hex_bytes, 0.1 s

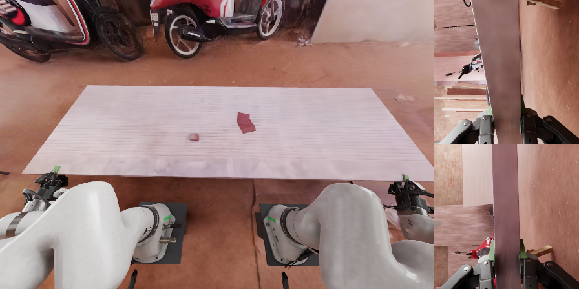R 1059 708 141, 39 2 92, 1 100 -2, 32. L -923 708 189, -7 3 100, -4 100 -3, 32. Camera 694, 0 89 45, 100 0 0

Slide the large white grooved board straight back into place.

7F780681C7F27FB805FED8028197FF7FB80F805FFB
